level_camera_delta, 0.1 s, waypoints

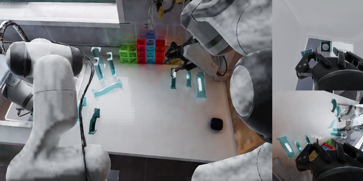R 100 717 568, -57 82 6, -79 -56 26, 58. L -629 1085 564, -50 87 -3, -5 1 100, 69. Camera 1117, -5 84 53, 100 6 0

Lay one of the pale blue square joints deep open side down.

R499499500500500500501 L495514505501502500501
